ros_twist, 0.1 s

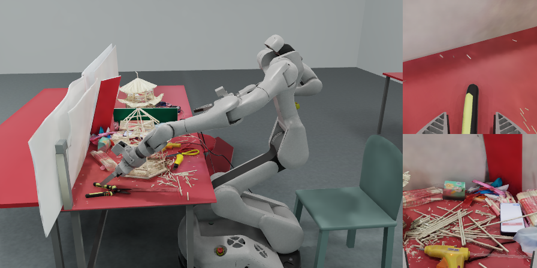R 356 -274 185, 93 -3 -36, -3 -100 2, 119. L 807 213 35, 68 -29 -67, -39 -92 0, 44. Camera 539 1788 822, -10 -93 -34, -99 10 0

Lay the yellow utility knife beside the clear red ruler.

right_twist: {linear: {x: 0.000, y: 0.000, z: 0.000}, angular: {x: 0.00, y: 0.00, z: 0.00}}
right_gripper: {position: 0.119}
left_twist: {linear: {x: -0.169, y: 0.041, z: 0.142}, angular: {x: 0.01, y: -0.09, z: -0.30}}
left_gripper: {position: 0.045}
